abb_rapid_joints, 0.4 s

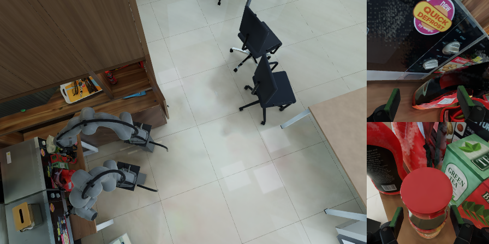R joints 17 28 10 -119 80 136 -133, 506 175 105, -4 79 -61, 100 5 1, 78. L joints 18 -2 49 -156 -96 117 111, 350 519 186, 93 -10 -34, 16 -73 66, 91. Camera -619 173 2121, 6 -29 -95, -98 -21 0
T_ROB_R: MoveAbsJ [16.8,27.6,10.3,-118.7,80.0,136.4,-133.3], vmax, fine, tool0;
T_ROB_R: g_MoveTo 78.0;
T_ROB_L: MoveAbsJ [18.2,-1.8,48.9,-156.5,-96.2,116.6,111.0], vmax, fine, tool0;
T_ROB_L: g_MoveTo 90.8;

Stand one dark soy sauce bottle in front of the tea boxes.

T_ROB_R: MoveAbsJ [13.8,20.7,8.3,-126.1,78.4,132.8,-134.2], vmax, fine, tool0;
T_ROB_R: g_MoveTo 90.8;
